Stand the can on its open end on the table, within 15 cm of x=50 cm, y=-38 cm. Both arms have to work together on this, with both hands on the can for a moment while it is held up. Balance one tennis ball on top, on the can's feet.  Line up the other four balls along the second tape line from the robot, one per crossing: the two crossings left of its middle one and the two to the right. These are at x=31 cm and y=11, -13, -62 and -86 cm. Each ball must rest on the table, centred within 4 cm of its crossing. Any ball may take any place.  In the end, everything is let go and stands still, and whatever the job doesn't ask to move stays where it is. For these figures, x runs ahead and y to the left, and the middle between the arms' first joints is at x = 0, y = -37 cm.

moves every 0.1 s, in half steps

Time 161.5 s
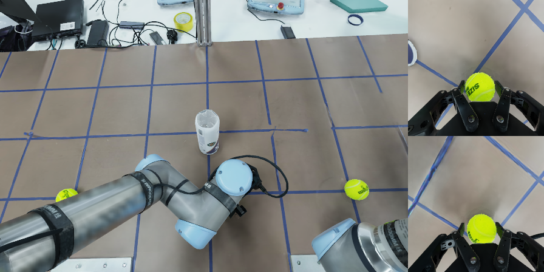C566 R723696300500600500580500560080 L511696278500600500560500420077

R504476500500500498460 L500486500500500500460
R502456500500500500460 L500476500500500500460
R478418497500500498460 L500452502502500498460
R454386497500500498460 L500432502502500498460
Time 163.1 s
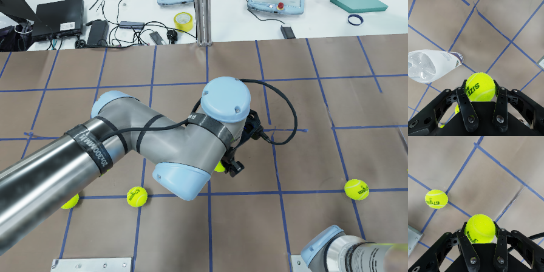C566 R654675293500600500580500560067 L505652300500600500560500420065

R275500474 L465408621
R277500474 L465412623
R275500474 L465418619
R275500474 L467422615
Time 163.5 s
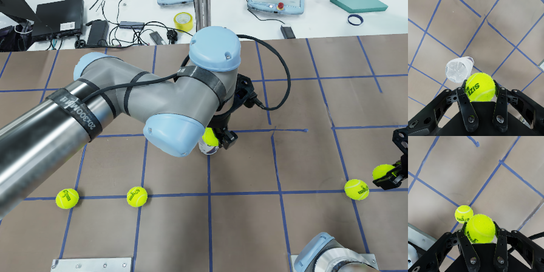C566 R630675291500600500580500560067 L502642312500600500560500420065

R275500474 L469432603
R275500474 L474440593
R275500472 L478458573
R275502472 L483474558
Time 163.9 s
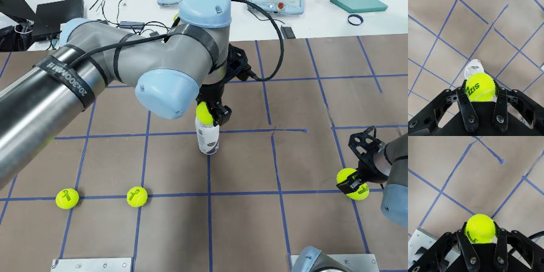C566 R599675288500600500580500560067 L498634326500600500560500420065

R277514472 L489488538
R279524472 L493498524
R299554475 L496502512
R319580477 L498502506
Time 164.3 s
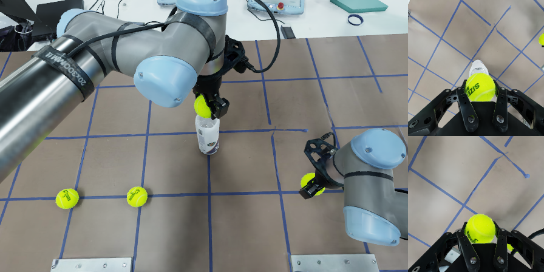C566 R573678285500600500580500560067 L497633329500600500560500420065

R366598483
R408606488
R446592491
R472576495
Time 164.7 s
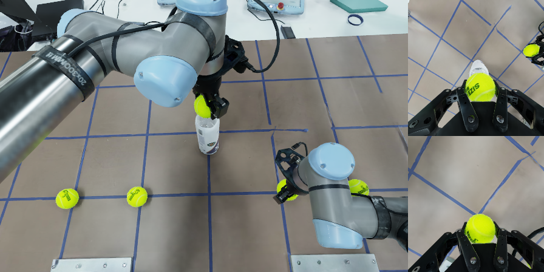C566 R560690283500600500580500560067 L497633329500600500560500420065

R486550496
R494530498
R498516500
R500508500
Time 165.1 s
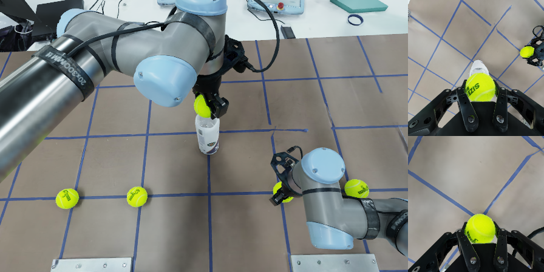C566 R559695283500600500580500560067 L497633329500600500560500420065

hold
hold
hold
hold
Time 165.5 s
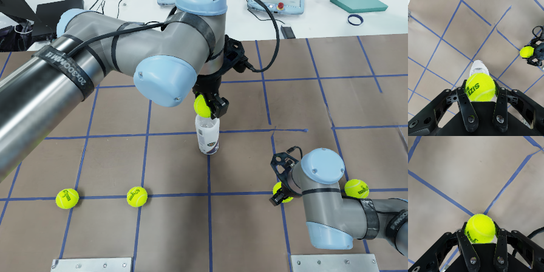C566 R559695283500600500580500560067 L497633329500600500560500420065

R500500500500500500521 L500512498
R500498500500500500521 L500522498
R500480500500500500521 L500536496
R500460500500500500521 L500546496
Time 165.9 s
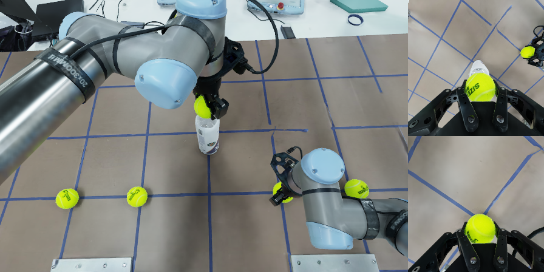C566 R559695283500600500580500560073 L497635329501600500560500420065

R500418502502500500521 L500546496
R500382504502500500507 L500544496
R500362504 L500538498
R500354502 L500534498
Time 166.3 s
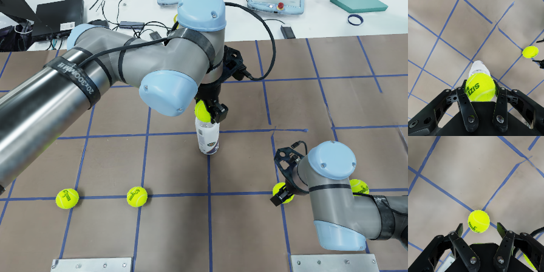C566 R559683283500600500580500560087 L497640329501600500560500420065

R500372500 L500526498
R500394500 L500518498
R500428500 L500512498
R498454500 L500508498
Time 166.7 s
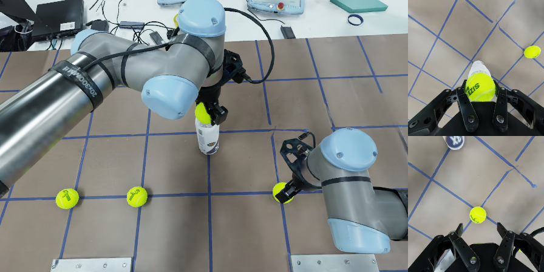C566 R559670283501600500580500560087 L497642329501600500560500420065

R498474500 L500504498
R498486500
R498492502
R500494502
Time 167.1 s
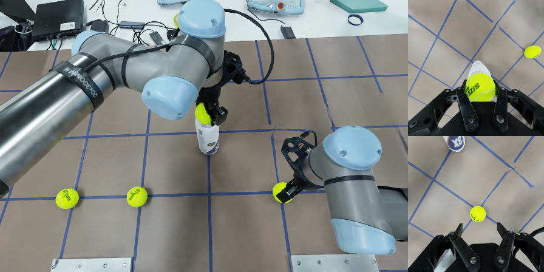C566 R559668283501600500580500560087 L497643329500600500560500420065

R500496502
hold
hold
hold
L500500498498500502523
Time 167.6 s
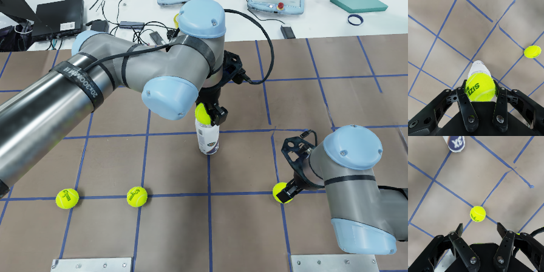C566 R559668283500600500580500560087 L497643329500600500560500420065

L500498498500500500523
L500498500500500500523
L500496502500500500523
L500478502500500500522
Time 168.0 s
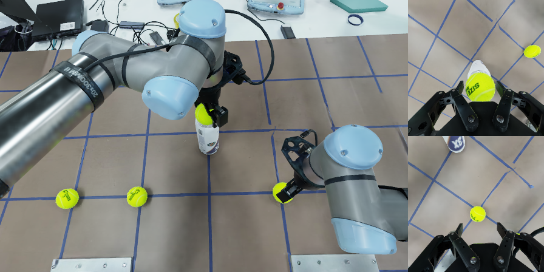C566 R559667283500600500580499560087 L497643329500600500560500420085

L500460502500500500506
L500418502
L500382502
L500360502
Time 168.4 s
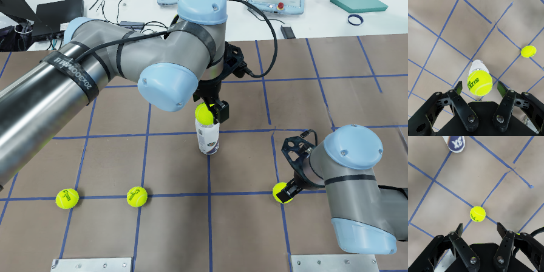C566 R559667283500600500580499560087 L497635329500600499560499420088

L500352500
L500372500
L500394500
L500428500
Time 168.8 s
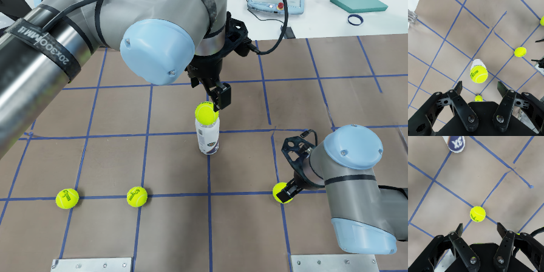C566 R559667283500600500580499560087 L497620329500600499561499420088

L500454500
L500472500
L500484500
L500492500
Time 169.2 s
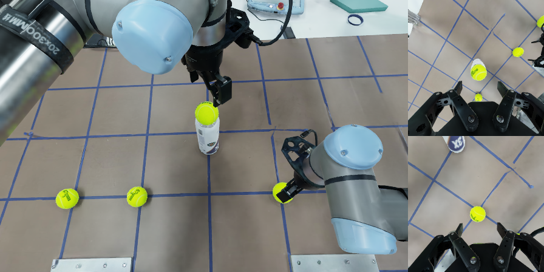C566 R559667283500600500580499560087 L497615329500600499561499420088

hold
hold
hold
hold
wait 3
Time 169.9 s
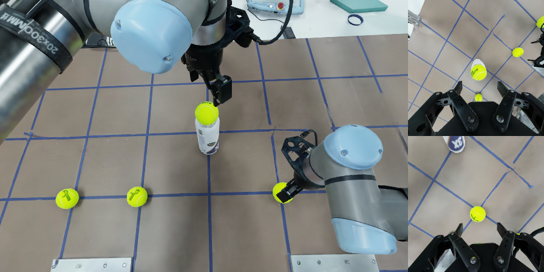C566 R559667283500600500580499560087 L497615329500600500560500420088

hold
hold
hold
hold
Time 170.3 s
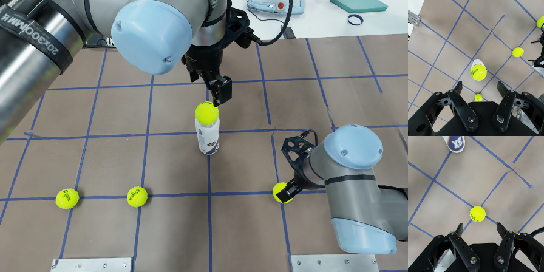C566 R559667283500600500580499560087 L497615329500600500560500420088

hold
hold
hold
hold
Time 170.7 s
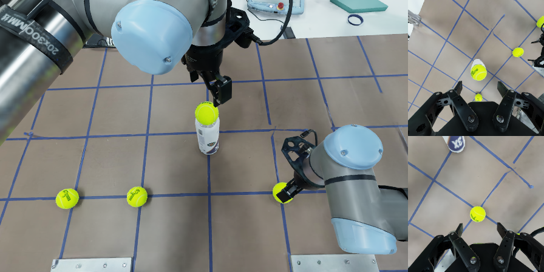C566 R559667283500600500580499560087 L497615329500600500560500420088

done
